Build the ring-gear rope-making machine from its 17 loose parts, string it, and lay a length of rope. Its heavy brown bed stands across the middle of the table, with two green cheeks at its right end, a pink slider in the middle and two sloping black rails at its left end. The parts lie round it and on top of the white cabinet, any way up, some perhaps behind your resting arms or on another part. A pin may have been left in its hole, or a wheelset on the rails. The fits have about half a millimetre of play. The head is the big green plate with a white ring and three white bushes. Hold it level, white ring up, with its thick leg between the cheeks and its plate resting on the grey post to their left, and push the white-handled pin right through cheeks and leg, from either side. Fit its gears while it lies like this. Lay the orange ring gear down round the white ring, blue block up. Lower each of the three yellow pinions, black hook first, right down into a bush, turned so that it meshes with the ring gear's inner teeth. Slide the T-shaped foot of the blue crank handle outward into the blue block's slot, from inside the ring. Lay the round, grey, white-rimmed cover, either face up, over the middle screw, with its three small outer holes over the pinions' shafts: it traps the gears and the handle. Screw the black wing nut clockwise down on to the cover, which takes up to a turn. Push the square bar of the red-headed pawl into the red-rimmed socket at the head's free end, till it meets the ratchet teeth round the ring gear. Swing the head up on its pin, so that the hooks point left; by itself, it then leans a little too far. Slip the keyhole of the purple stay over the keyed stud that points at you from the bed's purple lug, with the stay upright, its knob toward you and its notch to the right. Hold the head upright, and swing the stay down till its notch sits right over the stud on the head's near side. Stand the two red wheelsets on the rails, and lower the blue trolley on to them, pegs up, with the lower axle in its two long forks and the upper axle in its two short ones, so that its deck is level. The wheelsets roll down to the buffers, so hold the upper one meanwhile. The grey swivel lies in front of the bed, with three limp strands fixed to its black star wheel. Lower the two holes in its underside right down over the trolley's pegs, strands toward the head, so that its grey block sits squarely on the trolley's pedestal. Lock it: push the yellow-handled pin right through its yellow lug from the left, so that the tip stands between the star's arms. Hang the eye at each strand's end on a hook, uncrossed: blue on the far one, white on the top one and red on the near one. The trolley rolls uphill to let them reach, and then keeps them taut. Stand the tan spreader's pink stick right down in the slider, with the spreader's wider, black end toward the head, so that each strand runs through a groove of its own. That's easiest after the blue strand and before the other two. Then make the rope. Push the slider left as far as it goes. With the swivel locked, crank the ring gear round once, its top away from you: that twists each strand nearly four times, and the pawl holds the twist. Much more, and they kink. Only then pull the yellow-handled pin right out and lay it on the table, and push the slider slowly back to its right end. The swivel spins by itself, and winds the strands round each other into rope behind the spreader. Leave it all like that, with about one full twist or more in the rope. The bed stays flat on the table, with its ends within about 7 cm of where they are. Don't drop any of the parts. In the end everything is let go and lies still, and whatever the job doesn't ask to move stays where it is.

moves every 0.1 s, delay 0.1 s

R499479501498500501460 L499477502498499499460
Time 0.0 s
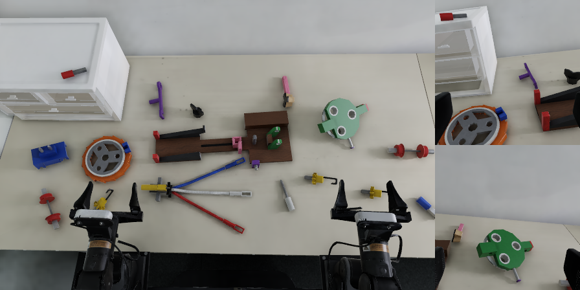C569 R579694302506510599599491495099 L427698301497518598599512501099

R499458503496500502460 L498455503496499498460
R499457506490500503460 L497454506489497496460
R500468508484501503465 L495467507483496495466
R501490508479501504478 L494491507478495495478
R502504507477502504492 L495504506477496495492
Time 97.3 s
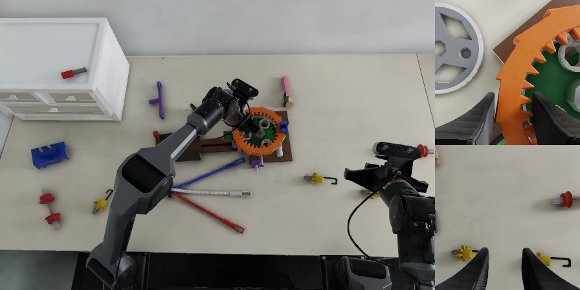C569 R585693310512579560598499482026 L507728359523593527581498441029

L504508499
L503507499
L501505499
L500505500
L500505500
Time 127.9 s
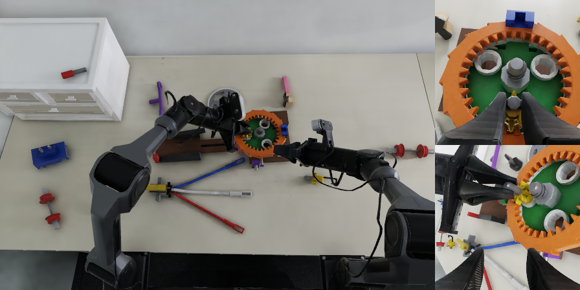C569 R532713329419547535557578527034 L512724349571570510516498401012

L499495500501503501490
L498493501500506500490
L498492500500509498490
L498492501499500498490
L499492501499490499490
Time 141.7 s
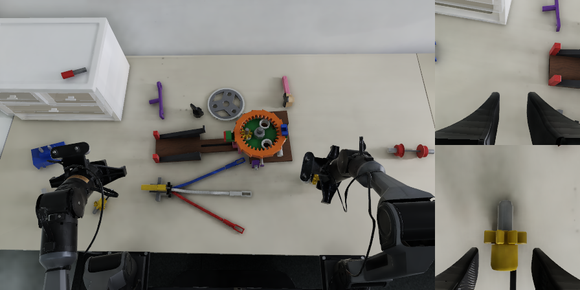C569 R568746318492599510524492597043 L418693312490579561598499518022

R500500500500500500460
R500500500500500500460
R500500500500500500472
R500500500500500500479
R500500500500500500479
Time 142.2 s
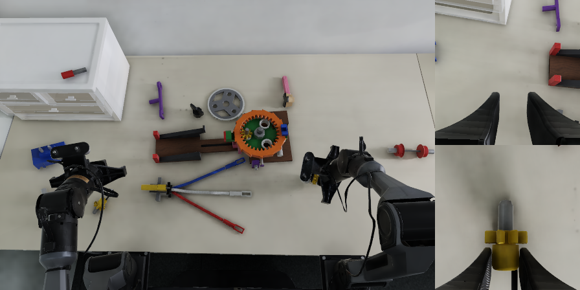C569 R568746318492599510524492597021 L418693312490579561598499518022

R500500500500500500479
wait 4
R500488500 L513499506501498492506
R500476500 L525499512502496485506
R489468504500501504490 L532498515502494481500
R478464510501501508490 L534496517502494479500
R477470511502501508490 L528496514502495483500
R470472511502501510490 L527496512501495484500
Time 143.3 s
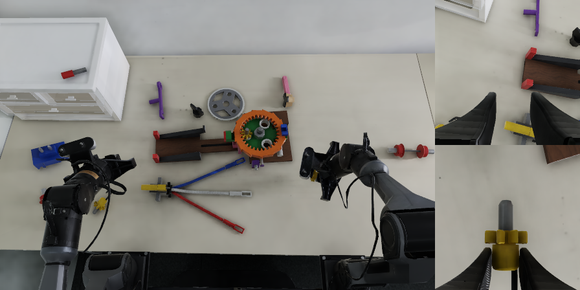C569 R564739319488599509525494597021 L427693315500578562595481523027

R465474511502501512490 L527496511500495484500
R461473513503501513490 L528496511499495483500
R459471512503500514490 L529496510499495483500
R458469511503499514490 L530496509498495483500
R458469510503498515490 L531497508498495484500
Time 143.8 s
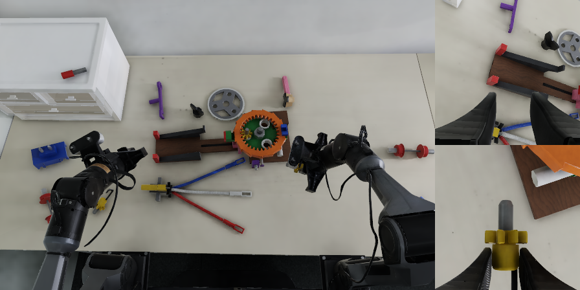C569 R550731323473596511528497596021 L437693319512578562588462530027

R458468508503498515490 L531497507497495484500
R458468506503497515490 L531497506497495484500
R458468504502496515490 L531496506497495484500
R458467502502495515490 L531496505496495484500
R458467500502495515490 L531497504495495484500
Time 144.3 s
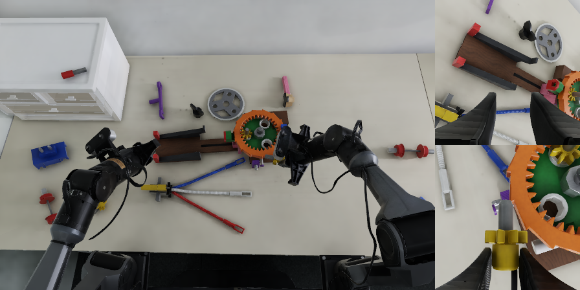C569 R534722325455589511526501597021 L449693320523577559576447539027

R458469499502495515490 L531497503494495484500
R457471496501494515490 L532497501494495484500
R456473494501493515490 L532497500494494485500
R456475492501492514490 L532497500493495485500
R456478490500492514490 L532497499493494485500
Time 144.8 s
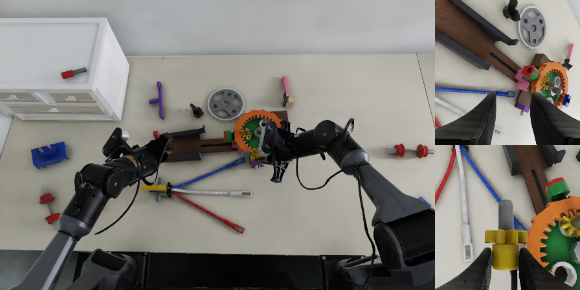C569 R518713324438578509519504598021 L460693321534576555561437549027

R455479488500491514490 L532498498492495486500
R456479487500491515490 L532498497492495486500
R469483492500494511490 L522498499494497490500
R483487496500496507490 L524497497494496490500
R493490499501498503490 L527497496493496489500
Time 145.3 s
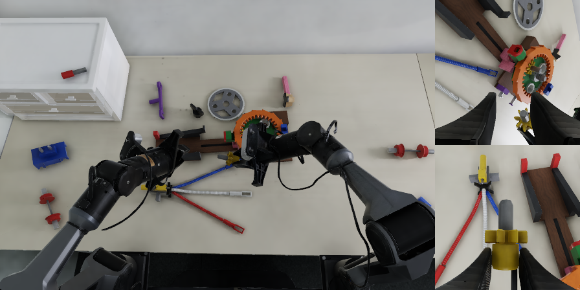C569 R502708320426568502509508599021 L471694319543575550546434559027

R496492500 L529497495492495488500
R497493501 L520498497494497492500
R498492501 L517498497495498493500
R498494500 L516498497495498494500
R499496500 L517498496495498493500
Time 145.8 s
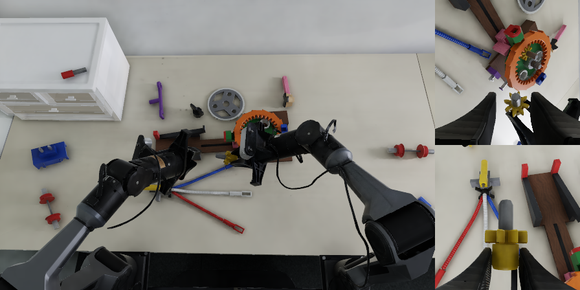C569 R501707320426567502508507599021 L478694317548575546536435567027

R499497500 L515498497495498494500
R500498500 L514498497496499495500
L513498497497499495500
L513497497497499495500
L513498498496499495500
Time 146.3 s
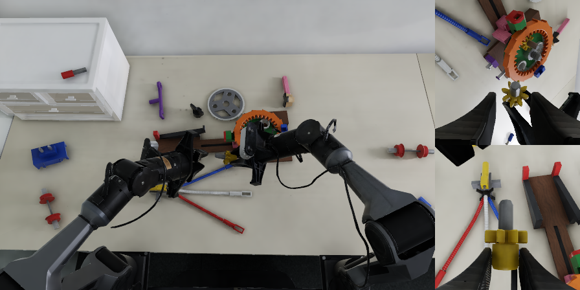C569 R501706320425566501508507599021 L483694316552574543529437572027

L510498498497499497500
L507498499
L505497500
L503498501
L503498501
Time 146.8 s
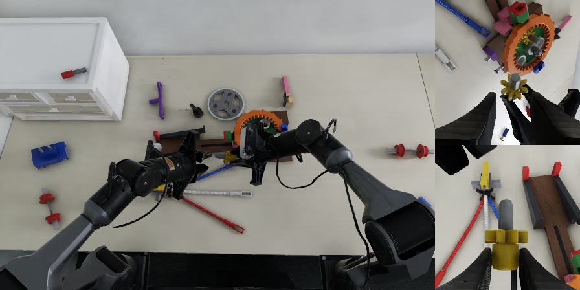C569 R501706320425566501508507599021 L485694315553574542526439575027

L503498501
L502499501
hold
hold
hold
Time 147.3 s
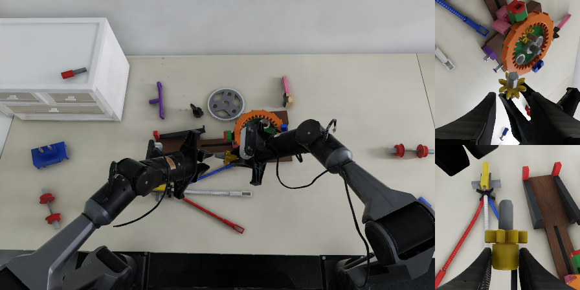C569 R501706320425566501508507599021 L486693315554573542526438574027

hold
L505507505502501500500
L509512509504502499500
L510514509504502499500
L510515507
L508514505
L507512504
